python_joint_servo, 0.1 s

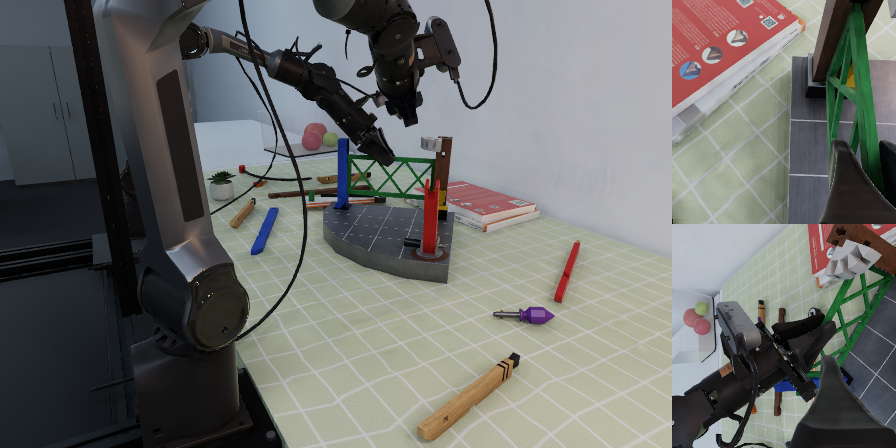R joints 20 86 -73 52 32 4, 391 -50 274, 56 64 -52, -3 -61 -79, 35. L joints -16 107 -81 -38 32 51, 465 93 148, 53 -49 -69, -67 -74 0, 15. Camera -46 -676 337, 42 84 -34, 89 -45 0
right.servo_j([0.352, 1.501, -1.266, 0.901, 0.565, 0.063])
right.gripper.move(0.035)
left.servo_j([-0.284, 1.874, -1.417, -0.670, 0.552, 0.897])
left.gripper.move(0.015)

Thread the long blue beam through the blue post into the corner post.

right.servo_j([0.357, 1.505, -1.270, 0.895, 0.569, 0.063])
right.gripper.move(0.034)
left.servo_j([-0.258, 1.787, -1.424, -0.613, 0.647, 0.837])
